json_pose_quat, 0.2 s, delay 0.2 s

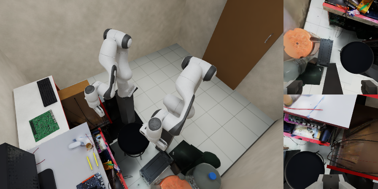R 391 -227 364, 8 -2 -100, -12 -99 1, 0. L 330 304 454, -2 1 -100, -3 -100 -1, 78. Camera 624 441 1429, -46 -36 -81, -62 78 0
{"right": {"position": [0.391, -0.227, 0.364], "rotation": [0.008, 0.997, -0.059, 0.042], "gripper": 0.000}, "left": {"position": [0.330, 0.304, 0.454], "rotation": [0.007, -1.000, 0.014, 0.010], "gripper": 0.078}}

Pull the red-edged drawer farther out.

{"right": {"position": [0.444, -0.165, 0.295], "rotation": [0.017, 0.991, -0.106, 0.081]}, "left": {"position": [0.363, 0.286, 0.430], "rotation": [0.004, -0.997, 0.082, -0.006], "gripper": 0.020}}
